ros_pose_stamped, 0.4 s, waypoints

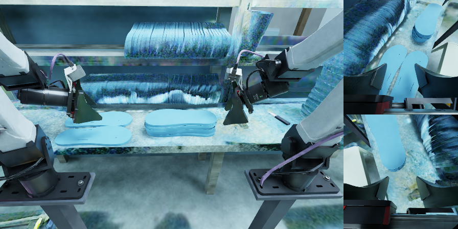R 245 -205 67, 27 77 -58, 95 -31 2, 86. L 249 255 85, 44 -82 -36, -88 -47 -1, 86. Camera -261 11 407, 83 -3 -56, -3 -100 1
right_pose: {position: {x: 0.2447, y: -0.2054, z: 0.0666}, orientation: {x: -0.717, y: -0.524, z: -0.379, w: 0.262}}
right_gripper: {position: 0.0863}
left_pose: {position: {x: 0.2494, y: 0.2546, z: 0.0848}, orientation: {x: 0.706, y: -0.426, z: 0.487, w: 0.288}}
left_gripper: {position: 0.0863}

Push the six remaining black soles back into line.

right_pose: {position: {x: 0.2267, y: -0.2228, z: 0.0713}, orientation: {x: -0.708, y: -0.507, z: -0.399, w: 0.286}}
right_gripper: {position: 0.0870}
left_pose: {position: {x: 0.2392, y: 0.2641, z: 0.0939}, orientation: {x: 0.705, y: -0.429, z: 0.479, w: 0.299}}
left_gripper: {position: 0.0870}
